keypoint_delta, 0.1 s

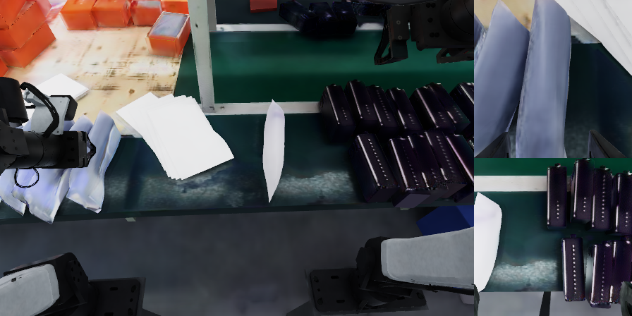R 270 246 363, -4 88 47, 100 1 5, 98. L -327 454 333, -1 81 59, 100 0 2, 52. Camera 571, 1 82 57, 100 -1 0

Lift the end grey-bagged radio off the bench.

L500506499495500500504500500
